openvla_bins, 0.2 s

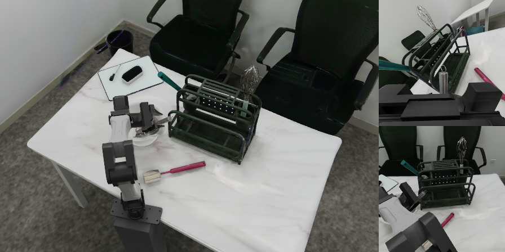R -117 -22 1422, 89 -8 44, 16 97 -16, 46. Camera 1302, 0 -59 -81

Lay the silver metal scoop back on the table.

128 128 128 128 127 128 158
